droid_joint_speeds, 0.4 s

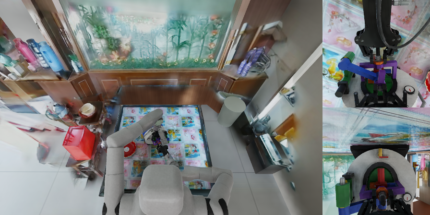R joints 46 33 -90 -107 -118 1 51, 459 23 112, 85 41 -32, -44 90 0, 24. L joints -112 5 130 -60 -33 -22 -70, 499 44 174, 0 -2 -100, -44 90 -1, 9. Camera -72 14 1237, 64 0 -77, 2 -100 1

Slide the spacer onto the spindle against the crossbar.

[0.00, -0.01, 0.00, 0.02, 0.00, 0.00, -0.01, 1.00, 0.00, 0.00, 0.00, 0.00, 0.00, 0.00, 0.00, 1.00]
